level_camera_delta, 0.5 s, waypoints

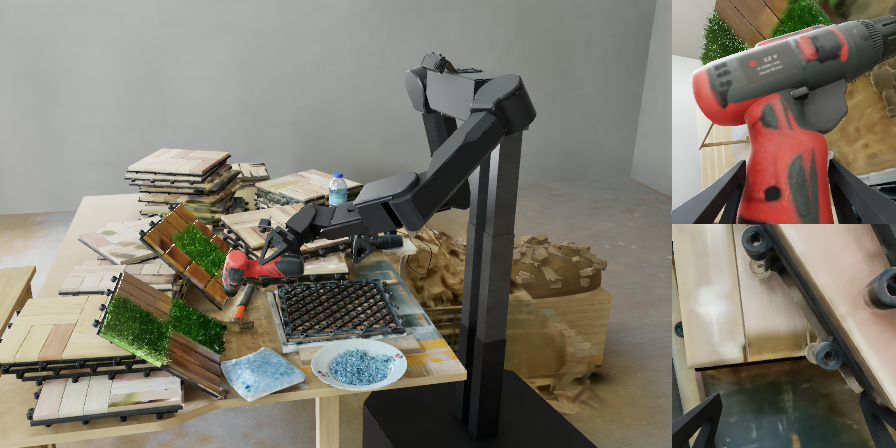R 58 812 1969, -40 92 -2, -5 0 100, 100. L -172 694 1592, -64 52 -57, 15 81 57, 57. Camera 878, 0 34 94, 100 0 0

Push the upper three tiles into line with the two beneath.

R485498483500497503499 L500500500500500500459
